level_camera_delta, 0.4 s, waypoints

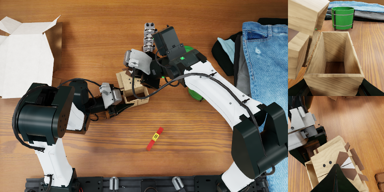R -15 720 315, -68 72 12, 15 -2 99, 0. L -33 826 272, 93 22 28, 28 2 -96, 46. Camera 866, 2 95 32, 100 -2 0

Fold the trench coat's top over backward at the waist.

R492500543505498504500 L500500500500500500495
